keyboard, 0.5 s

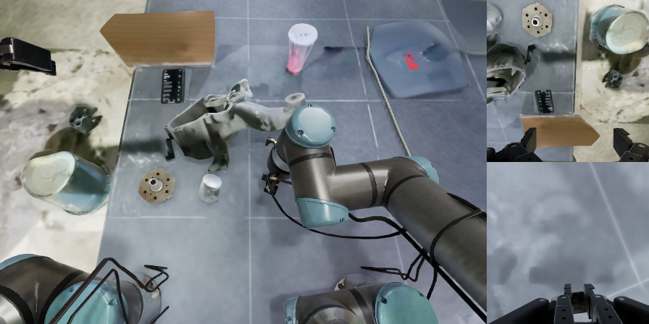R 75 682 237, -11 99 5, -40 0 -91, 18. L -348 336 301, -2 87 49, -100 -2 -1, 87. Camera 749, 0 92 38, 100 0 0

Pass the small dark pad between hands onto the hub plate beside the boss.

R> a92 r70 s33 i1 q7 j6 x17
